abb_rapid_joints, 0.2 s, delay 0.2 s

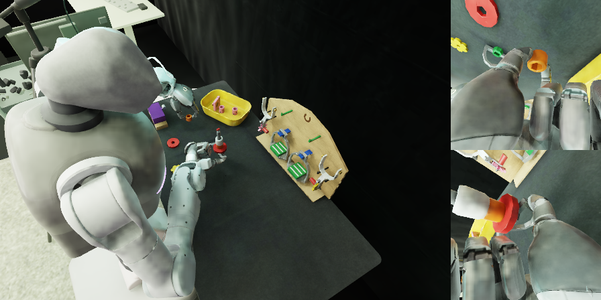R joints 20 -26 32 104 96 1 9, 407 38 99, 100 1 -7, 0 -100 -9, 64, tips -57 -60 202, -56 -139 201, -27 -79 96, -7 -82 91, 12 -87 82. L joints 34 -78 38 106 -115 10 5, 387 295 83, -2 -10 -100, 98 -20 0, 25, tips -50 78 194, -50 114 195, -26 79 97, -7 82 92, 11 86 82. Camera 86 -554 926, 32 54 -78, 86 -51 0
T_ROB_R: MoveAbsJ [19.7,-26.2,32.5,103.7,96.2,1.1,9.4], vmax, fine, tool0;
T_ROB_R: g_MoveTo 64.1;
T_ROB_R: Set_thumb [-57.4,-60.0,201.7];
T_ROB_R: Set_index [-56.4,-138.8,201.2];
T_ROB_R: Set_middle [-27.1,-78.7,95.9];
T_ROB_R: Set_ring [-6.7,-81.8,91.4];
T_ROB_R: Set_little [12.4,-87.0,82.2];
T_ROB_L: MoveAbsJ [33.9,-78.2,38.2,105.7,-114.6,10.3,5.4], vmax, fine, tool0;
T_ROB_L: g_MoveTo 25.3;
T_ROB_L: Set_thumb [-49.6,77.7,194.1];
T_ROB_L: Set_index [-50.1,113.8,194.7];
T_ROB_L: Set_middle [-26.5,78.7,96.6];
T_ROB_L: Set_ring [-7.0,81.6,91.8];
T_ROB_L: Set_little [11.4,86.0,82.2];

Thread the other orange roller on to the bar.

T_ROB_R: g_MoveTo 21.4;
T_ROB_R: Set_thumb [-57.7,-59.4,201.7];
T_ROB_R: Set_index [-56.1,-138.1,201.2];
T_ROB_L: MoveAbsJ [38.2,-86.3,43.1,113.3,-106.5,17.4,5.8], vmax, fine, tool0;
T_ROB_L: g_MoveTo 0.0;
T_ROB_L: Set_thumb [-49.9,77.0,194.3];
T_ROB_L: Set_index [-49.8,113.2,194.6];
T_ROB_L: Set_middle [-26.4,78.6,96.7];
T_ROB_L: Set_little [11.3,86.1,82.1];
